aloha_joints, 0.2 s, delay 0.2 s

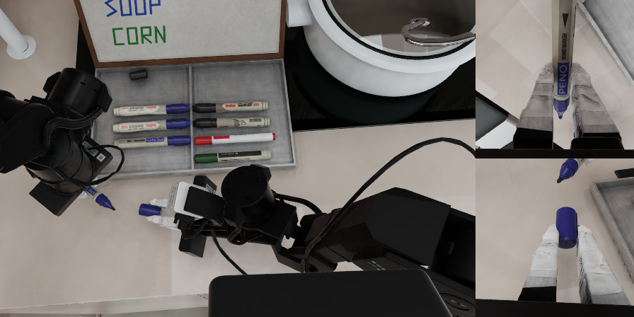R joints 59 129 -58 -54 16 -13, 242 159 79, 20 93 -31, 98 -21 0, 17. L joints -18 103 -71 51 8 -69, 282 264 86, 6 11 -99, 78 -62 -2, 15. Camera 99 39 684, 35 -1 -94, -3 -100 0
[-0.322, 1.791, -1.247, 0.886, 0.134, -1.209, 0.15, 1.025, 2.256, -1.010, -0.945, 0.281, -0.219, 0.17]

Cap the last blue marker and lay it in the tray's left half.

[-0.390, 1.798, -1.256, 0.891, 0.156, -1.403, 0.00, 1.030, 2.252, -1.022, -0.928, 0.282, -0.219, 0.00]
